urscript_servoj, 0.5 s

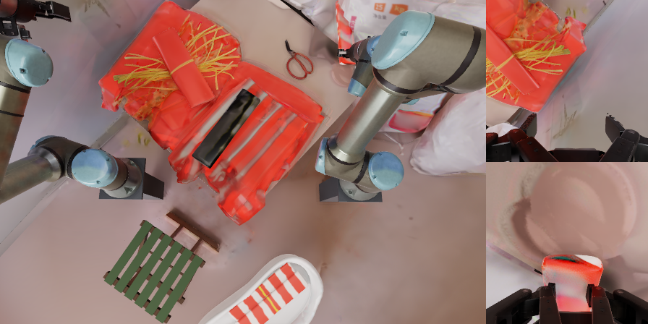R joints 72 -70 139 -188 -82 -15, 528 -440 21, 49 0 -87, 0 100 0, 37. L joints 72 -126 112 -103 -82 -15, 374 507 418, 46 1 -89, 0 100 1, 88. Camera -171 -15 1084, 22 0 -98, 1 -100 0
servoj([1.2560, -1.2141, 2.4215, -3.2792, -1.4230, -0.2667]) # right
rq_move(146) # right
servoj([1.2484, -2.2033, 1.9610, -1.7963, -1.4243, -0.2704]) # left
rq_move(0) # left

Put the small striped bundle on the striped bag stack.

servoj([1.2734, -1.4601, 2.6846, -3.3036, -1.4313, -0.2517]) # right
rq_move(254) # right
